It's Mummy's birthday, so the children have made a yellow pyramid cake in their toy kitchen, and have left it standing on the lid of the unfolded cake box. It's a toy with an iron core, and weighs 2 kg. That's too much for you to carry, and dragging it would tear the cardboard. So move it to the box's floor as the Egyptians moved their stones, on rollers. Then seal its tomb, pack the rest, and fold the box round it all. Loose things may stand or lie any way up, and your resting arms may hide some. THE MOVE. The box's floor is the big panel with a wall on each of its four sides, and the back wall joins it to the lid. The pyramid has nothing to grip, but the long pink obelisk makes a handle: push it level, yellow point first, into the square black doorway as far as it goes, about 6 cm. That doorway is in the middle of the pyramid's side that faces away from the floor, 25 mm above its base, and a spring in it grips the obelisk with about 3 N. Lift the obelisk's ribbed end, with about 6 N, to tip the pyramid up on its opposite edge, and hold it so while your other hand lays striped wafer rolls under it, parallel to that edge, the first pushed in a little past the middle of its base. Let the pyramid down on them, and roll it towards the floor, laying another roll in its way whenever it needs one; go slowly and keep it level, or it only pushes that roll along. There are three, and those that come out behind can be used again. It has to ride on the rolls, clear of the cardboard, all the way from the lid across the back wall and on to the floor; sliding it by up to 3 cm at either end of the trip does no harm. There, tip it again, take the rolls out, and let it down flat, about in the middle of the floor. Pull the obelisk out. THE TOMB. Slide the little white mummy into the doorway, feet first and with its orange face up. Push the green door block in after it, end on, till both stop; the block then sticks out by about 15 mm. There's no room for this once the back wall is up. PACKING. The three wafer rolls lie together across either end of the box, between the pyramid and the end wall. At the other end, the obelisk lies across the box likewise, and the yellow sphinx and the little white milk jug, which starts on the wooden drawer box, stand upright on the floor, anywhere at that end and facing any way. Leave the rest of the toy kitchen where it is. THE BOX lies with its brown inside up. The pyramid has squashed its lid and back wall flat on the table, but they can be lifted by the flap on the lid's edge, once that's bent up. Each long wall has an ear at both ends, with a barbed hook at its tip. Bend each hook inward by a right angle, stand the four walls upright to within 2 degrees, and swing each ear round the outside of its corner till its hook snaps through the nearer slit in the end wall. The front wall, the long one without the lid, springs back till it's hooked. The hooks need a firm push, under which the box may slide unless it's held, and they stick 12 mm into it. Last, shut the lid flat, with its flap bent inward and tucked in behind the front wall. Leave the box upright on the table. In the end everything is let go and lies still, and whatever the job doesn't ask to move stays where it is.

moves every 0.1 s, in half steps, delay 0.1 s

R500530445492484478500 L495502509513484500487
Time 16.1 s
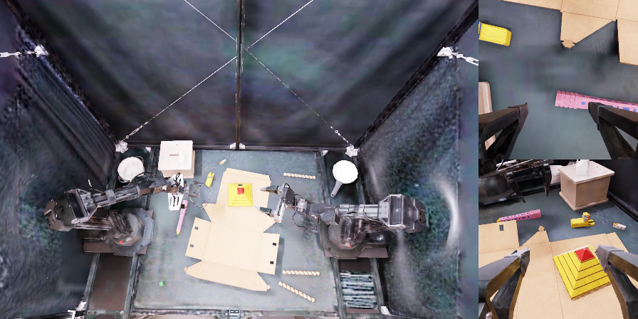C565 R524770331408520534535503594068 L443795337526596504498496600069

R498558388484470457500 L487504518527466502487
R495544376487466460500 L493504502522456495493
R490512397494468474500 L498502487511454491500
R491494430496478486500 L501502480502458488500
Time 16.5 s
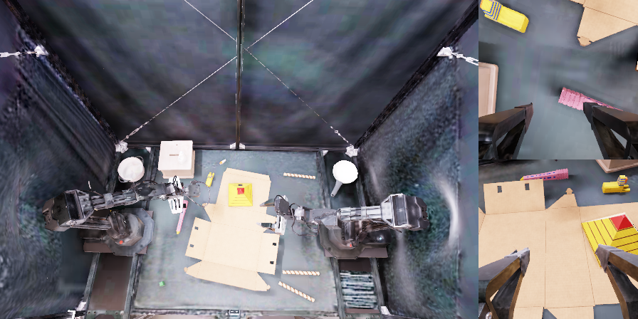C565 R525780314411542517520504598068 L441796337523595519476487596057

R494494445496484489500 L501502480499462492500
R500500435496482486500 L503502484499470492500
R505506423494478482500 L500502487501476493500
R507504427501476483500 L501500493504476495500
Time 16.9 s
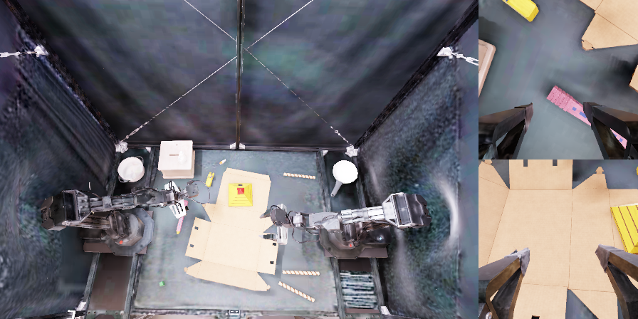C565 R527783302415553505509506599068 L442797333523594524454489588057

R508502438507476485500 L500500497507474495500
R515506436510472482500 L499502492505468494500
R524512426510470479500 L498504487504462493500
R527510428502478479500 L496506483501464493500
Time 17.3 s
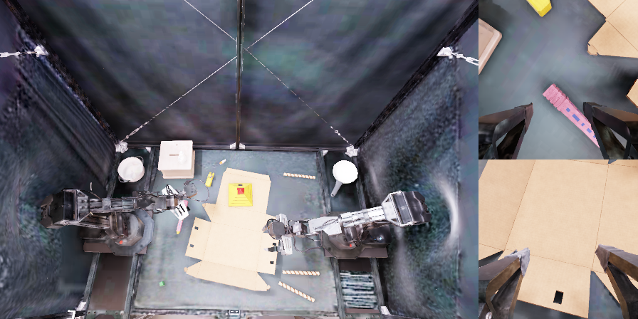C565 R532787290424565493493503600068 L442798331522593530437490577057

R526508438498484480500 L496506483498468496500
R533512439498482477500 L496506486500472497500
R541514433501480474500 L495506490501474498500
R542514438502480476500 L496506489503470497500
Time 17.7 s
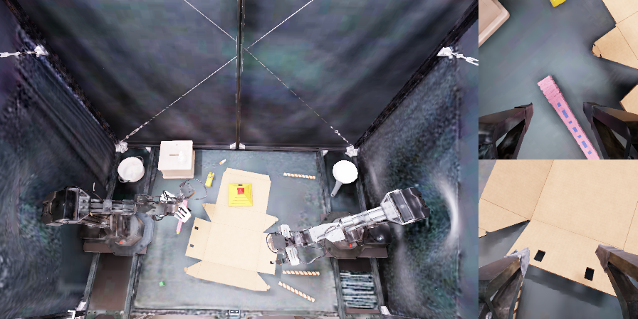C565 R540792278437576485482505598068 L442799327518593533422494562057

R539512451504484480500 L495506488504462495500
R543514458505490478500 L494508485501460496500
R552518455505494473500 L493508484500464497500
R551516462505500475500 L496506486500470497500
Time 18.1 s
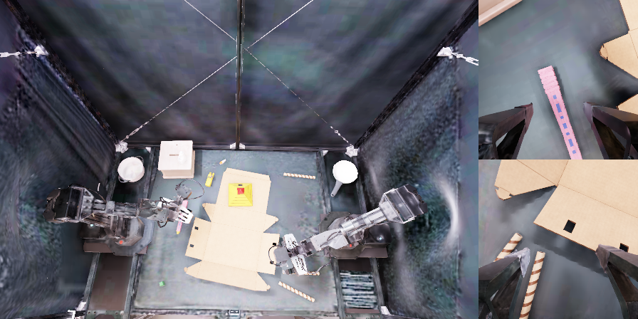C565 R550796270452586482475506597068 L442800324513592537409496542057

R542512472505506478500 L498504490500474497500
R544512479507512480500 L502504491501474496500
R551514480511514478500 L505506494502472494500
R550516484516516482500 L508514494504478495500
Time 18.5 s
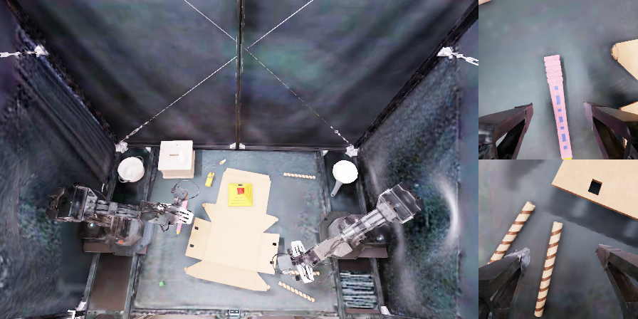C565 R560800266466593487481506598068 L441802321508592538403499525057

R545516493520516486500 L513520498504484495500
R541524492520520488500 L511520499501494496500
R539534488518524491500 L506518500
R526534485505520491500 L497512500499498502500
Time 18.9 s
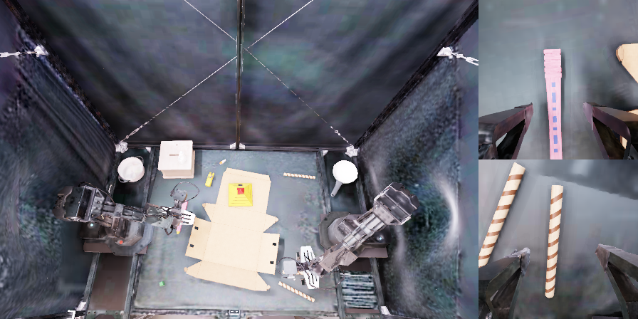C565 R570806264476597502495497600068 L443806320507592539401501516057

R516532484495514490500 L492506501
R505522494494510492500 L493504502
R500510500497506497500 L495502503
R499504504 L495500503
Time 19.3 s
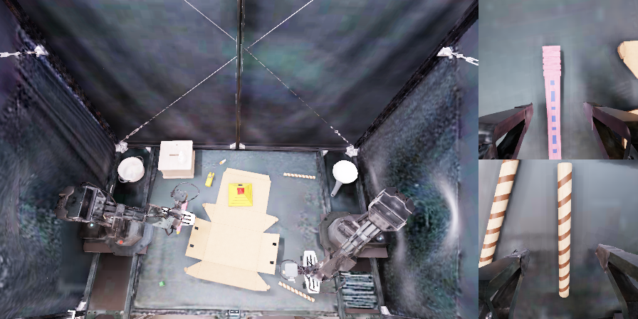C565 R574810261481598502502498600068 L443807319507592538401501516057

R498500506 L495500503
R498500506 L495500503
R496500505
R496500505
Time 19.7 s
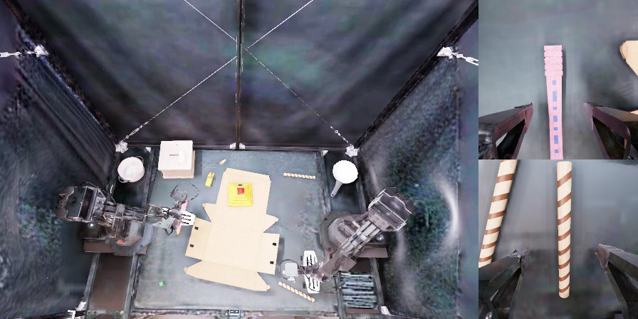C565 R574811261481598502503498600068 L442807319506592538401500516057

R497500503
hold
hold
hold
R494516498499498502460 L509522511503506497460
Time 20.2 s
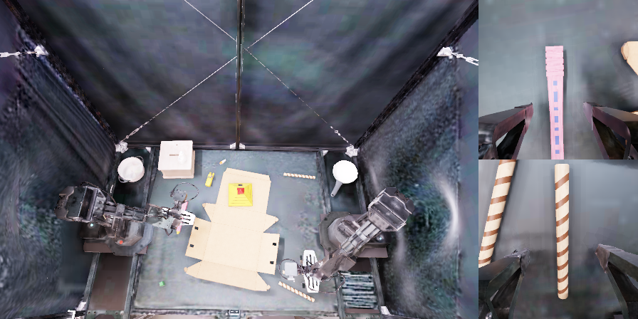C565 R574811262480598502503498600068 L442807320506592538401500515057

R490532497499496504460 L519544518508514494460
R497524500499500502460 L505536507501504498460
R507506504501504496465 L484514491493492505476
R507498504501504496477 L482504490493488505485
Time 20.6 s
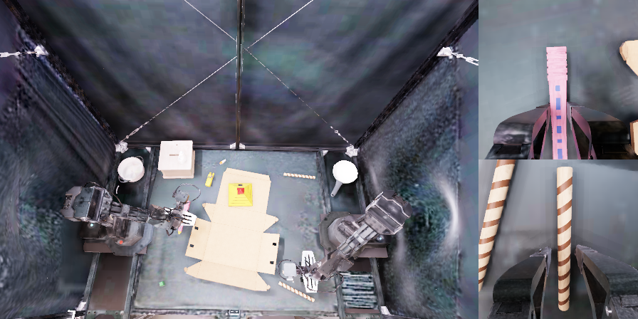C565 R573814262479598502502499600017 L443811321510591540402502519017

R503498500500502497489 L485504496496492505485
R500496497500500500490 L485506493496492505485
R498496496499500502490 L479508490495488506490
R504498498500502497490 L479478488491488508490
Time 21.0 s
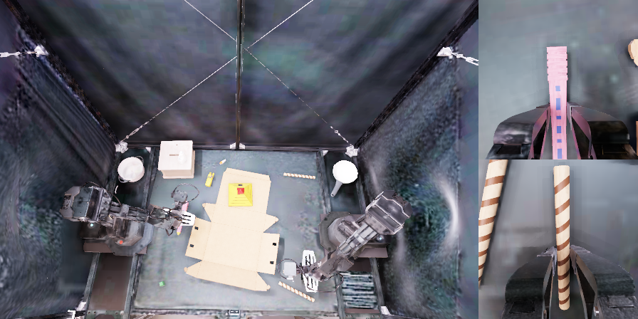C565 R574814262481598503504498600011 L442811320507592538401501515016

R510498501500504494490 L479448488489486509490
R508460509499508492490 L506424508495492503490
R501420517499508489490 L535418530
R464394540495508493490 L574432565501498493490
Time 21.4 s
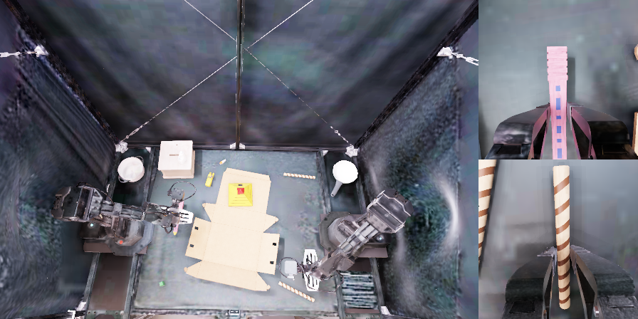C565 R576811264486599504506497600011 L440803320500594535401496510016

R429388556493506499490 L598448591502496491490
R407396570492506504490 L605466596501496493490
R402402572494504508490 L601476591502494494490
R406420567497502510490 L587482571502496494490
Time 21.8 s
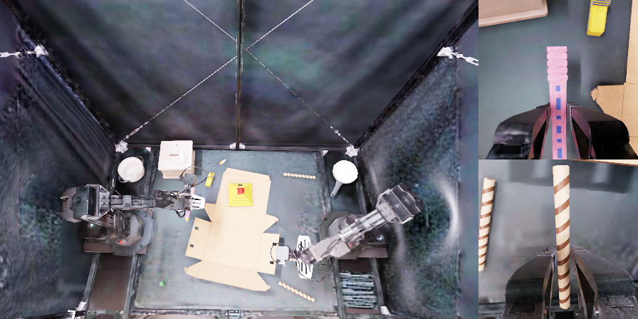C565 R565794275488599503508498600011 L454796334501593536400498508016

R410436563498498512490 L573484559
R421456553498498509490 L562486550500498497490
R429470547498500509490 L558488549
R425478554499502507490 L566488561498494496490
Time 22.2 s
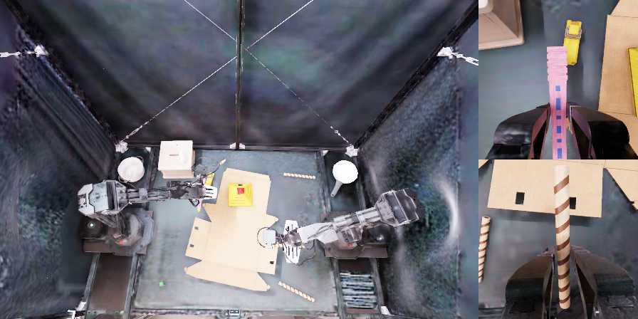C565 R552785286484599502508499600011 L465795343500593536400498506016

R415482567498502506490 L577488573498492496490
R412488573499502507490 L577488573500494494490
R415494572500502506490 L571488565501496496490
R424502559499502507490 L563490556501496496490
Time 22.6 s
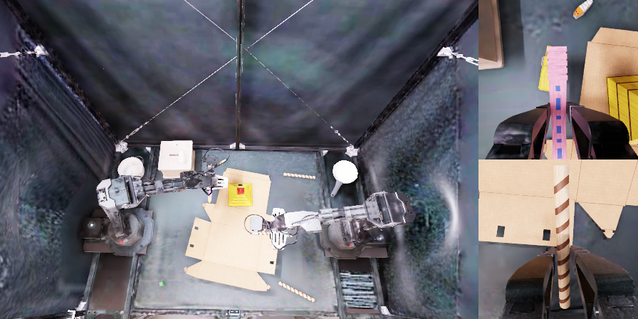C565 R540784298483599502509499600011 L476795354499594535400497503016

R429508553499502507490 L558490552501496496490
R417526564501502508490 L568496565500494494490
R404540579501502508490 L583498581498492496490
R401562586501502508490 L593506592500492494490
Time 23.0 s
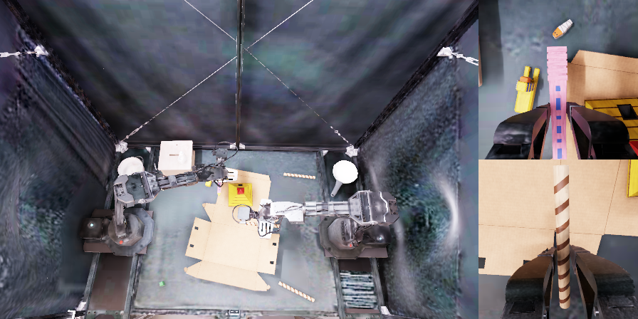C565 R528789309483598503510499600011 L486797363497594534400497500016

R404572586501504508490 L594510593501494496490
R418572572502502507490 L586510581502496494490
R428566560502500507490 L578508566505498494490
R445550537502498507490 L563506543508500491490
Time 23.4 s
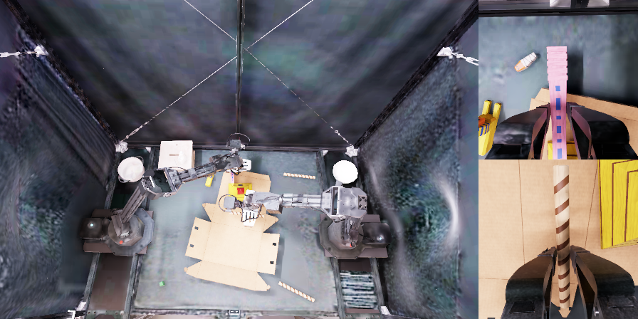C565 R515804322482598503511499599011 L500804376494594533400495497016

R458538525502500507490 L553506524508502491490
R475518508502498504490 L539498512505502491490
R489506501 L532490509505500491490
R490494499 L526482504504500493490
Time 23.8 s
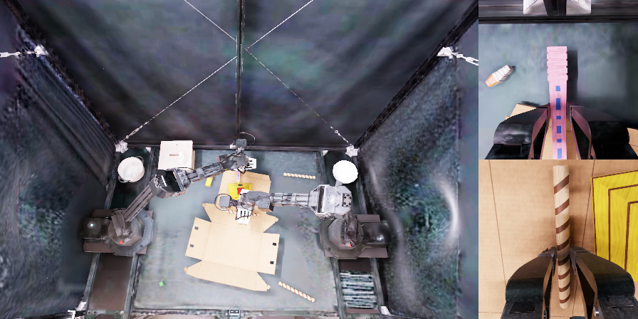C565 R511813325483598503511498599011 L506809380495594534400496496016

R490490499 L523480501504502493490
R493490499 L520476498504502493490
R493490499 L517478499504502493490
R493490499 L517476499504502493490
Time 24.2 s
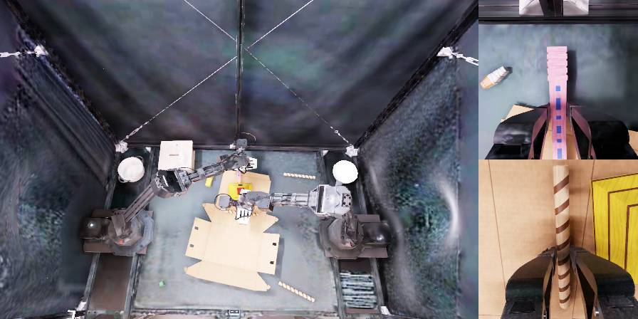C565 R510813326482598504511498599011 L506810381495594535400496496016

R493490499 L517476499502502494490
R493490499 L514476499502502494490
R494492498 L511478499
R496492499 L509482502
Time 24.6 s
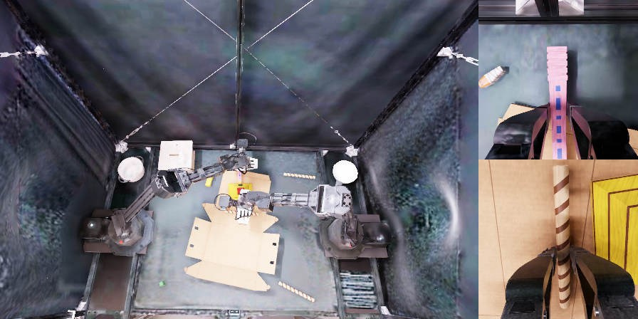C565 R510813326482598504511498599011 L507809380496594535400497496016

R496492499 L507482501
R496492499 L504486501
R496492499 L503488503
R498494499 L499494504
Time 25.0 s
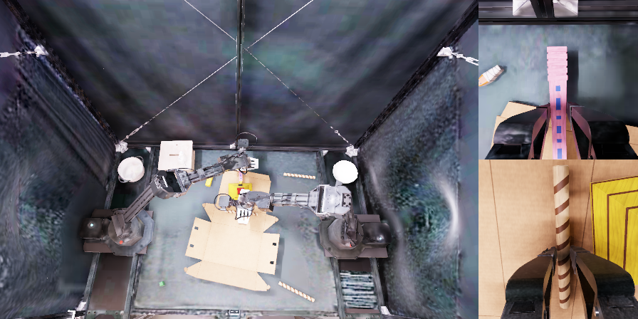C565 R510813326481598504511498599011 L509807380498593536400499497016

R497496500 L499498504
L499500504
L497500503
L497502503
L496504502
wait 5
R504490498500500497540 L496500502
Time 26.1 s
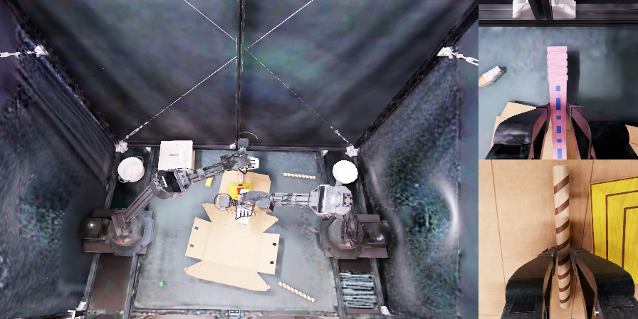C565 R510812326481598504511498599011 L509807380499593536400500497016

R508482496500500494540 L493500499
R513452485503500497540 L493500499
R514424475504500501530 L496500499
R540426431506504502516 L499500489
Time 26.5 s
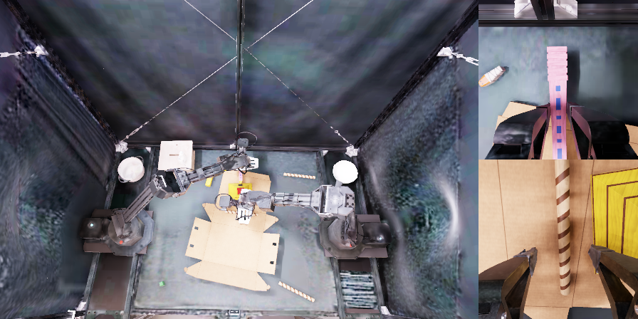C565 R512808324483598504510498599057 L508807380498593536400499497016

R567440397506508502506 L501500480
R582462378504510501500 L504500474
R585474384503510500500 L506500471
R577488406501510498500 L507502470500504500490
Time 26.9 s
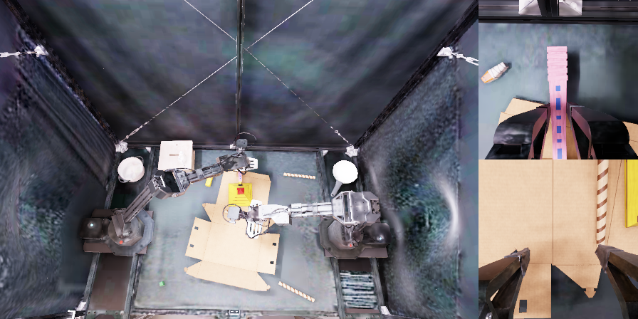C565 R521796307480598508516495599068 L508807379498593536400499496016

R569498422500510497500 L506502468
R560504435500508497500 L506500471
R556508437501506496500 L506502471
R565508424503508497500 L507502470
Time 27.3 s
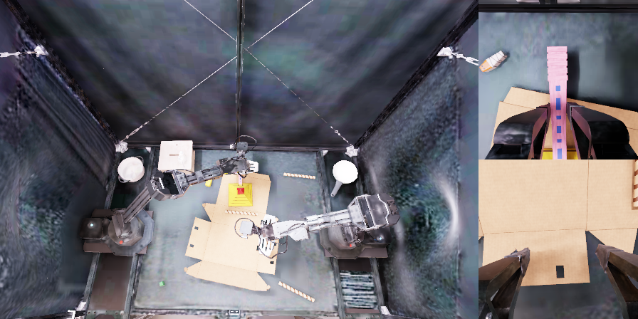C565 R531793292480598508522497598068 L508807375498593536400500497016

R576512407503510497500 L507502470500504500490
R573516410503508497500 L507500470
R565518424501506496500 L509500471
R560522435503506497500 L508502475
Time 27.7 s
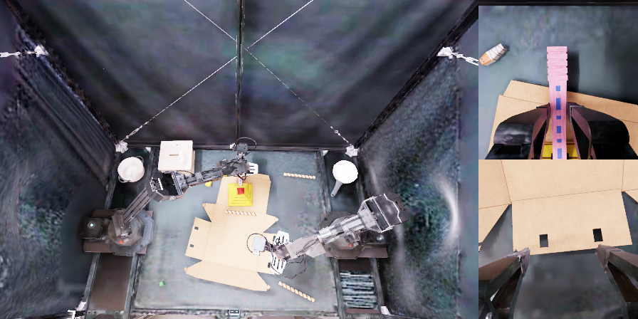C565 R542793276479597508528498596068 L508807373499593536400500497016

R560526435503508497500 L509500477
R572536412501508498500 L511502475
R583546392503508500500 L509500477
R589558389503508497500 L511502475
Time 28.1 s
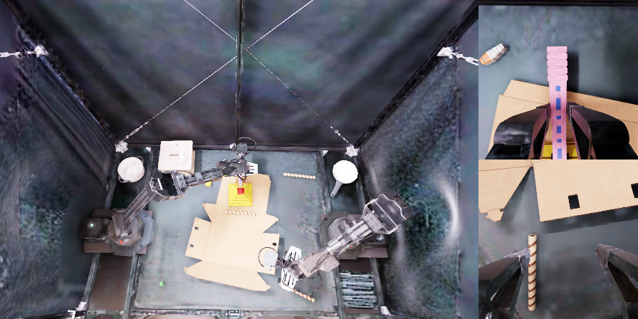C565 R552795261479597508535500594068 L508807373499593536400500496016

R587566398504508495500 L509502477
R562568430503508497500 L508502478
R543566450503506497500 L507502480
R525560489505506494500 L507502482
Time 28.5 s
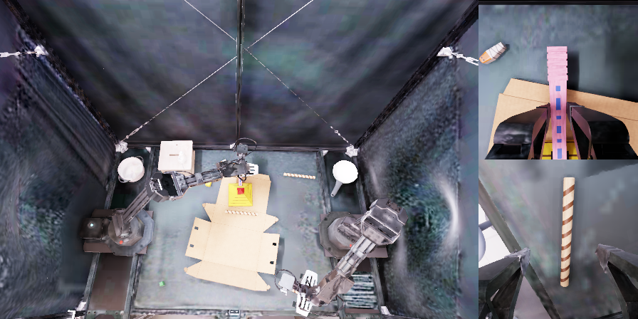C565 R565803242479598506540503592068 L508807372499593537400500497016

R514554517506508490500 L506500492
R511540525508504491500 L503498503
R506530524508504494500 L501500508
R505524522507502495500 L501498508
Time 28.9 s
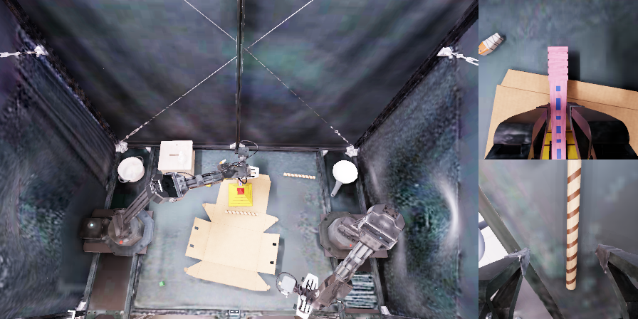C565 R566808240481598506542502591068 L508807369498593536400499499016

R506520521507502495500 L501498508
R506520521507502495500 L501498508
R504520519508502496500 L499500507
R504516514505500497500 L499500507
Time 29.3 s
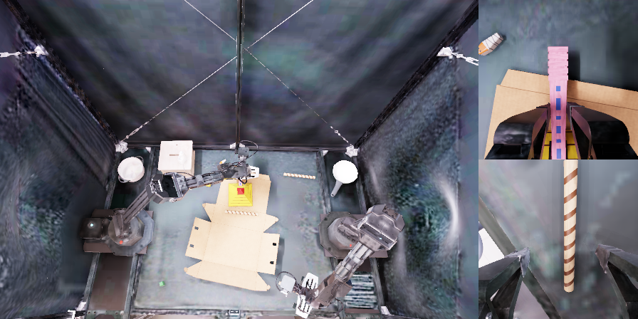C565 R567809241482598507542501591068 L509807369499593536400499499016

R502510510 L499500507
R500504506 L499500507
L499500507
L499500504
